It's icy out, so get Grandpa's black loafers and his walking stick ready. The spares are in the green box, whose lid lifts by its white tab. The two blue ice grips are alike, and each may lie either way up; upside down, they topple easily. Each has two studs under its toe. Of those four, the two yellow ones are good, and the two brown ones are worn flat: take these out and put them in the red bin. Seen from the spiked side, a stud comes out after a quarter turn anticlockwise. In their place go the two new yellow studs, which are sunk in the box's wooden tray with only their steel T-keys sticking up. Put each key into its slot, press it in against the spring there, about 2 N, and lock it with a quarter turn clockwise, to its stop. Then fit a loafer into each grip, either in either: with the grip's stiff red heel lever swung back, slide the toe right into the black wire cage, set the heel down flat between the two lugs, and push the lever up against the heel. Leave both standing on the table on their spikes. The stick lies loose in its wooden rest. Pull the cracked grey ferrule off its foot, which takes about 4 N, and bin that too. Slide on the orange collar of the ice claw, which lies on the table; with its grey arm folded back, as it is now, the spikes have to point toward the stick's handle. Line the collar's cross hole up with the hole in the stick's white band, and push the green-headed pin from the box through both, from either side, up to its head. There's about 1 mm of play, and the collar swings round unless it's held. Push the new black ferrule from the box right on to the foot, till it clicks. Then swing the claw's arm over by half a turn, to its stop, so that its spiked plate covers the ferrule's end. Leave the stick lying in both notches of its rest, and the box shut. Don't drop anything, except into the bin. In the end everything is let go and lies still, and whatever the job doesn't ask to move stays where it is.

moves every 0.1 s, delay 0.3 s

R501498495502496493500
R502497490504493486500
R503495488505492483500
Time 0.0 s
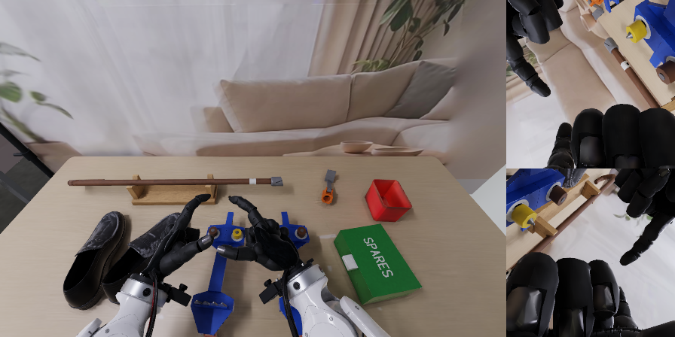C546 R490608304401495510491494401087e582596200 L483607307595480525479519596094e418592187

R503495488504492483500
R506500489504492483485
R509503490504492482485
R512508491504493481478
R513508492504494482485
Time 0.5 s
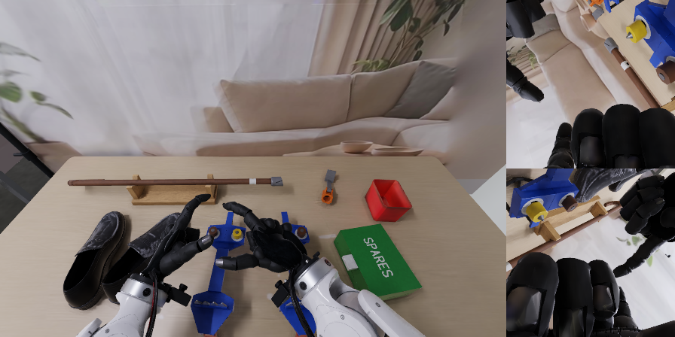C546 R492608300402521498502501400083e591592203 L483607307595480525479519596094e418592187

R516511493503495482493
R519512495503495482500
R522513496503496481500
R524513497503496481500
R526512498503496481500
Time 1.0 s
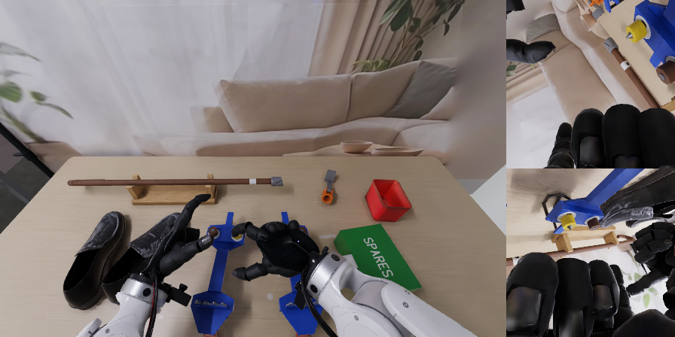C546 R500614295417555489515503401055e602585207 L483607307595480525479519596094e418592187

R529513500503498481500
R530512501502499481500
R531512501502499481500
R519506501502499489500
R520505501502500489500
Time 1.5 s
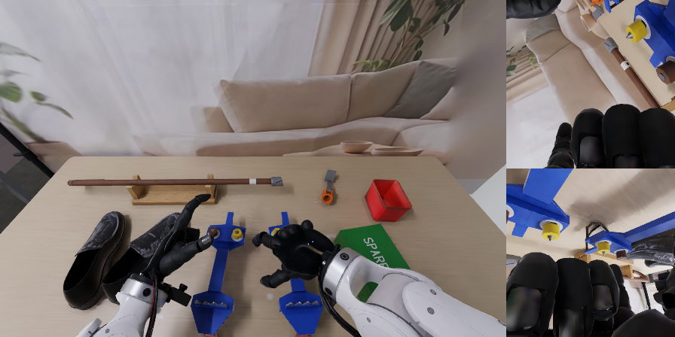C546 R513621295439579489520501402055e609578211 L483607307595480525479519596094e418592187

R529508503502500485500
R522505502501500489500
R522504503502501489500
R529505504503501485500
R524504503502501488500
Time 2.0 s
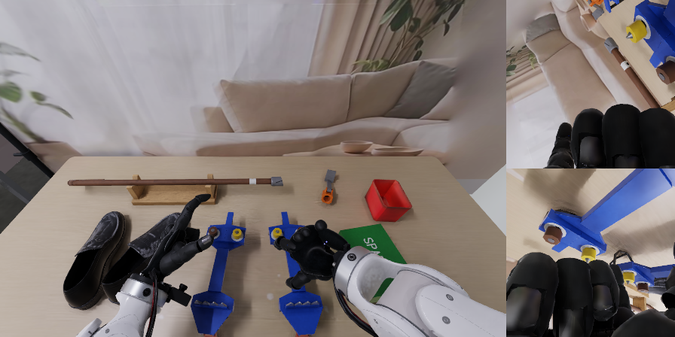C546 R527625296463592491520499402055e614571213 L483607307595480525479519596094e418592187

R524503503502501489500
R530504504502502486500
R526503504502502488500
R525502504503502489500
R528503504503503488500
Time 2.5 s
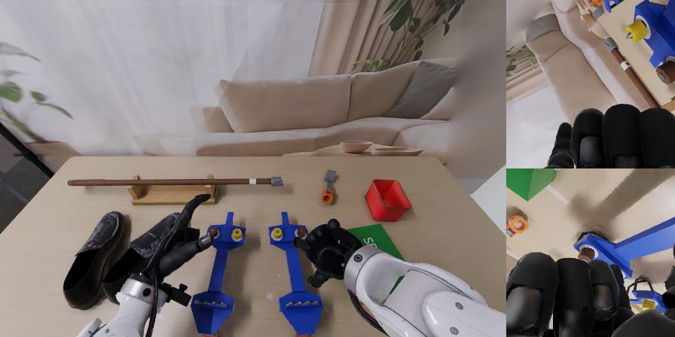C546 R542627298486599496517498402055e617567214 L483607307595480525479519596094e418592187

R526504503502503489500
R514502501501501494500
R512502501501501495500
R514502502501502494500
R514502502501502494500
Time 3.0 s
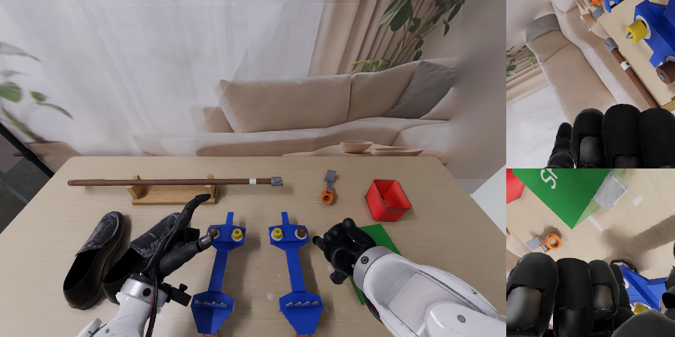C546 R552628299503600500514499401055e618565214 L483607307595480525479519596094e418592187

R512502502501501495500
R510502501501501496500
R509502501501501497500
R508501501500501497500
R508502501500501496500
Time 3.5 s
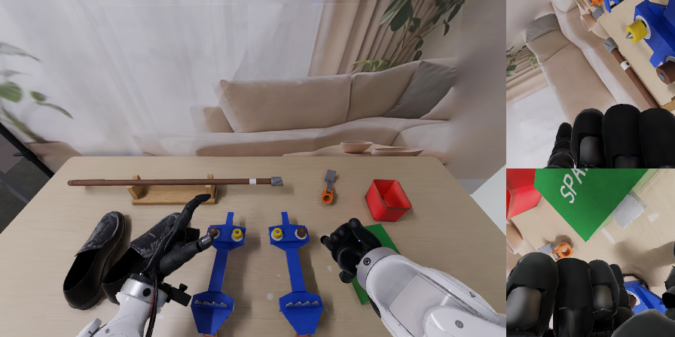C546 R559629300512599502512501401055e618564214 L483607307595480525479519596094e418592187

R508501501501501496500
R504502500
hold
hold
hold
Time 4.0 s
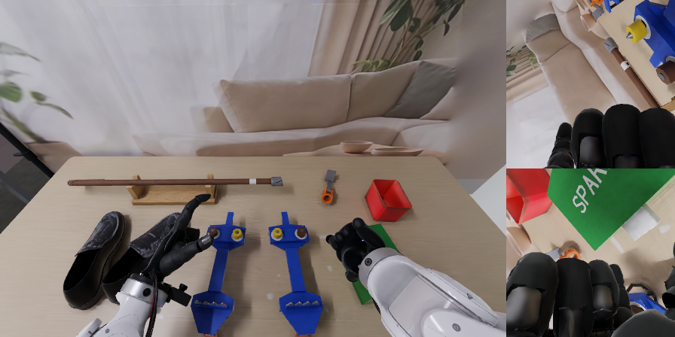C546 R562629301517598503510501401055e618564214 L483607307595480525479519596094e418592187

hold
R501510500
R502516500
R503518499
R502515500
R501512500
R501509500
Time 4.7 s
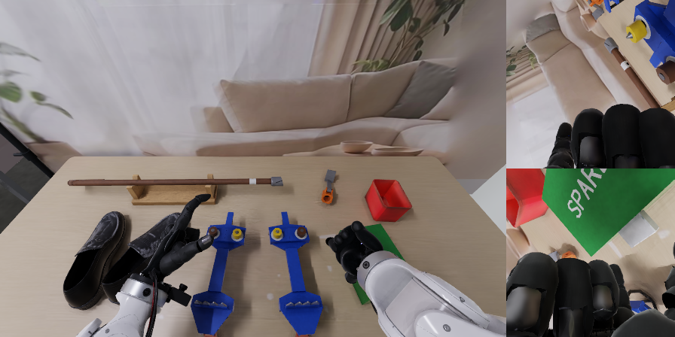C546 R563633301518598503510501401055e618565214 L483607307595480525479519596094e418592187

R501508500
R501508500
R501508500
R501508500
R500505500
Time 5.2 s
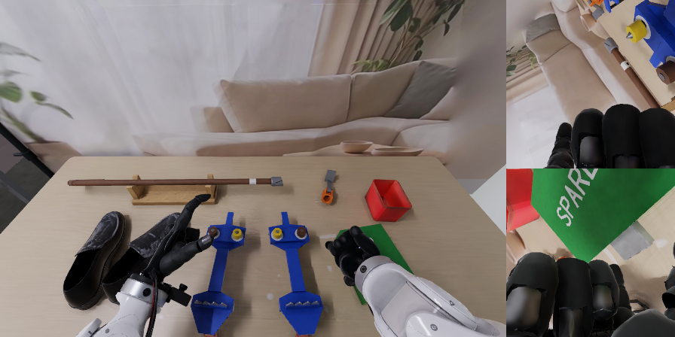C546 R564638301518598503510501401055e617567213 L483607307595480525479519596094e418592187

R499502500500500501471
R499500500500500501471
R500500500500501500489
hold
hold
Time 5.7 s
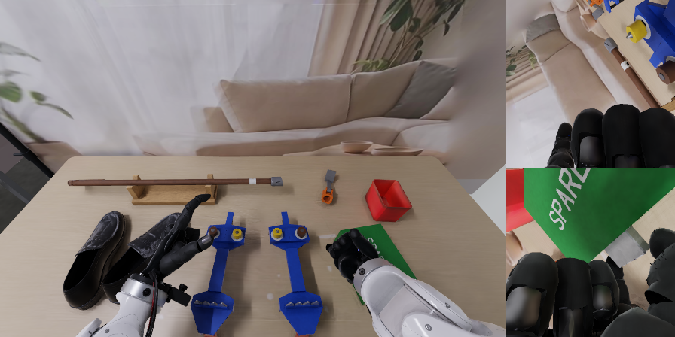C546 R564641301517599503510501401030e616568213 L483607307595480525479519596094e418592187

hold
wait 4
R504485501499500507500
R508471502498500515500
R514463504498499517500
R517463505499499517500
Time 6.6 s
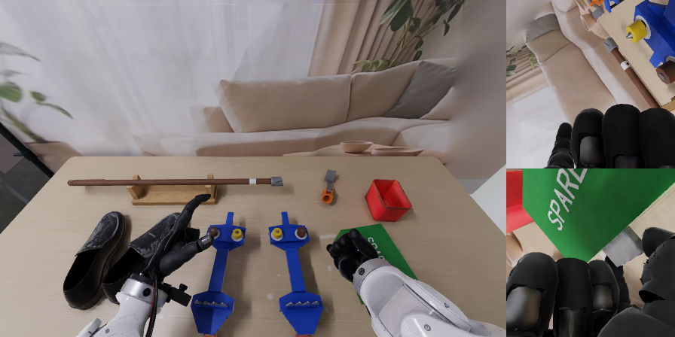C546 R564640301515599502509500400030e617565213 L483607307595480525479519596094e418592187

R521466506499499516500
R524469506499498516500
R529472507499499515500
R532475507499499515500
R534481507498499516500
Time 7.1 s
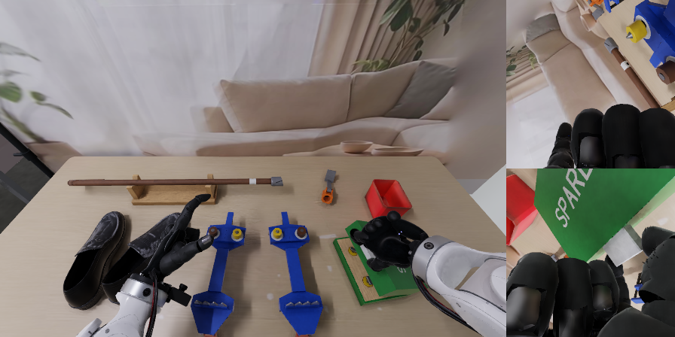C546 R572625301482598497508498400029e626538212 L483607307595480525479519596094e418592187

R537485507498500516500
R525492505499501509500
R526494506499501510500
R531494506498500515500
R525496506499501510500
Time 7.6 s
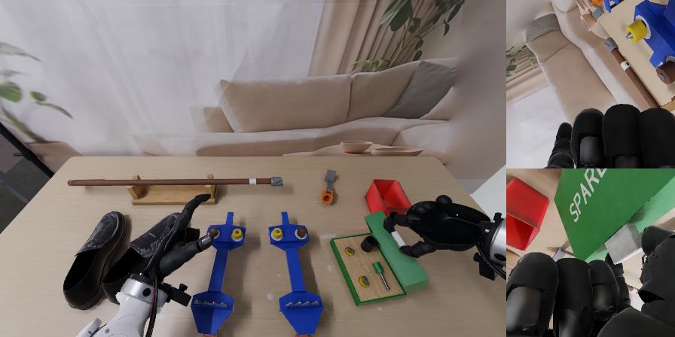C546 R587615304454589493510498401029e625517214 L483607307595480525479519596094e418592187

R523498506499501509500
R522499506499500512500
R525500507499501511500
R516499506500502506500
R513500505501501505500
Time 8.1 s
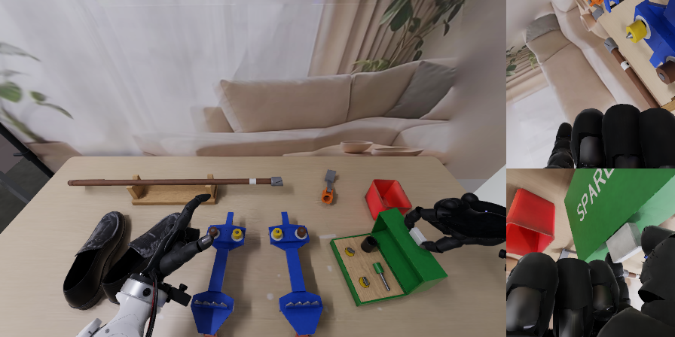C546 R599614305437577489512496401029e626524214 L483607307595480525479519596094e418592187

R512500504500500506500
R512501504500501506500
R510500504500501504500
R509500504500501504500
R508500504500500504500
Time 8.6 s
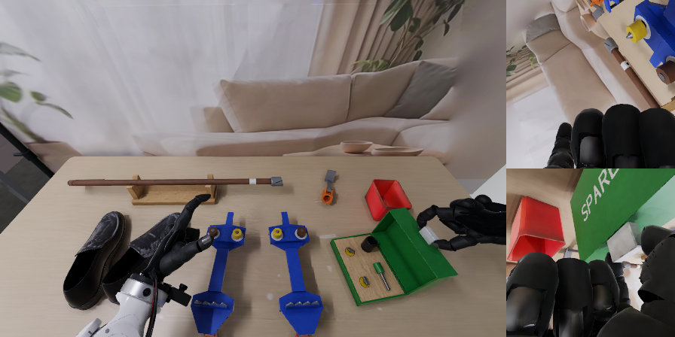C546 R605615306429569489512496401028e627535213 L483607307595480525479519596094e418592187

R508500504501500504500
R508499503501501504500
R506499503500501503500
R503498503
R501497502
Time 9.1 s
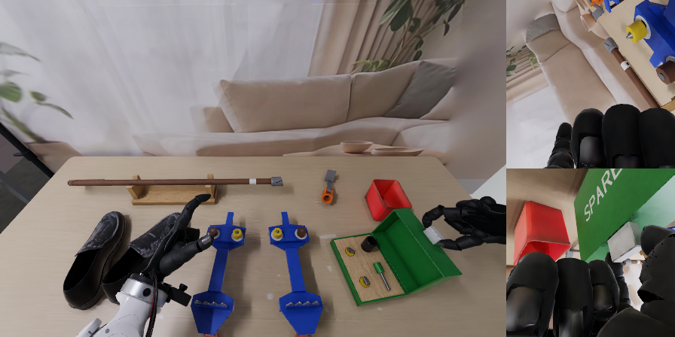C546 R609616307425565488512496401028e626543213 L483607307595480525479519596094e418592187

R500497502
R500497502
R500497502
R500497502
R500497501
R500497501
R500498501
R499498501501500500529
R499499501501500500529
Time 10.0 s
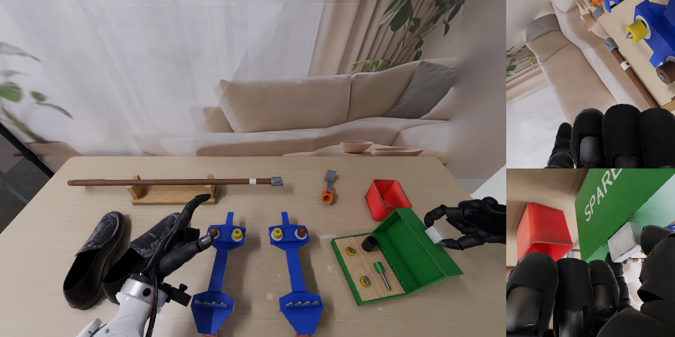C546 R610616307424564488511495401028e625545213 L483607307595480525479519596094e418592187

R500503498499500499514
R499505496
R499504497
R500502498
hold
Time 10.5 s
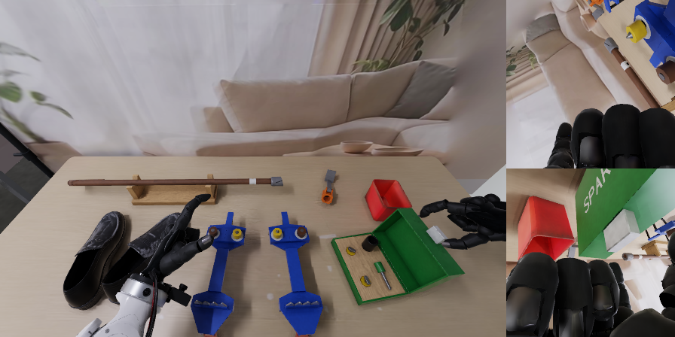C546 R610615308424564489511497401051e626544213 L483607307595480525479519596094e418592187

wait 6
R510490504 L493504510500502507489
R520480508501499499500 L487507520500503514489
R518481509 L486504519500502511500
R496492515503499497500 L489503517500502509500
R477503519502497495500 L488507518500503512500
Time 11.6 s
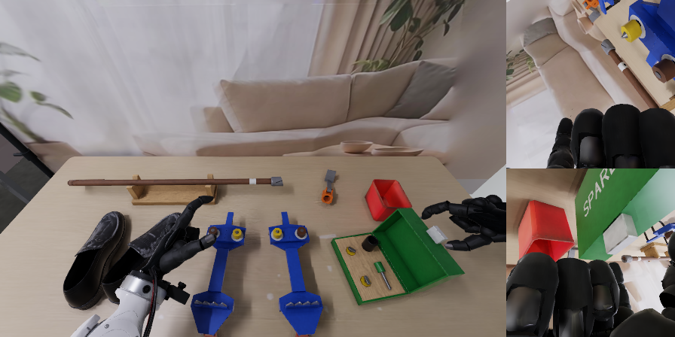C546 R613612308425565488512495401051e625545213 L481608311597489523479518596083e416592190

R470503520503496496500 L486505520500503512500
R470502521504497496500 L486505520500503512493
R469503521504497495500 L486506521500503513493
R469503520503497496500 L487505520500503512500
R469503520503497496500 L488505520500503512500
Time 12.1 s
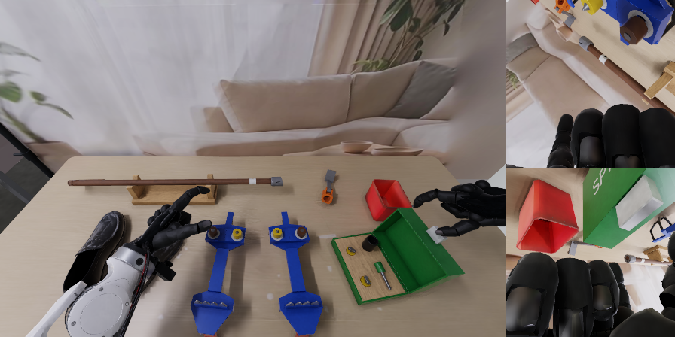C546 R607613317431571488515498401051e624549216 L476611319598507518481515597080e410592200

R469504520503497495500 L487506520500503513500
R469504519503496496500 L487505520500503512500
R469504520503497496500 L487505520500503512492
R468505521502498496500e491512516 L487506520500503513492
R469504519502498497500e491511516 L487506520500503512500
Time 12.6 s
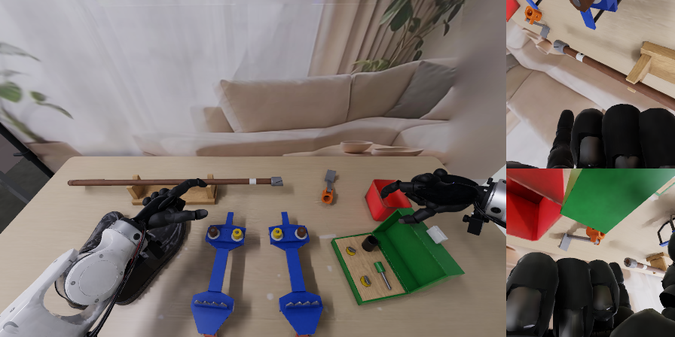C546 R593616325438577488519500402051e622556220 L470614328595527513484511598077e405590209

R470505518502499497505 L487505520500503512500
R469505520501500498505 L487506520500503513500
R469504519501499498500 L488505519500503512500
R470505519501500499500 L488505520500503512493
R470506520500502500500 L487506521500503513493
